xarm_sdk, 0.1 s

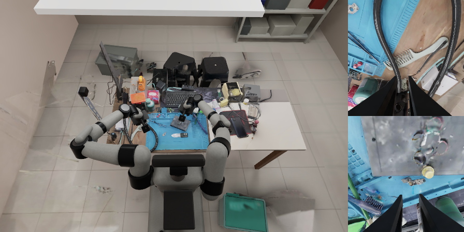R 526 -83 39, 3 -1 -100, 39 92 1, 21. L 392 223 161, 8 4 -100, -47 88 0, 15. Camera -186 15 1228, 51 -1 -86, -1 -100 0
right.set_servo_cartesian([526.5, -82.9, 39.4, 179.7, 2.0, 157.2])
right.set_gripper_position(201)
left.set_servo_cartesian([392.2, 223.4, 160.6, 180.0, 5.0, -151.7])
left.set_gripper_position(145)

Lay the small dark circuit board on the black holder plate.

right.set_servo_cartesian([522.6, -74.8, 31.8, 180.2, 0.7, 157.2])
right.set_gripper_position(205)
left.set_servo_cartesian([392.2, 223.4, 160.7, 180.0, 4.9, -151.7])
left.set_gripper_position(159)
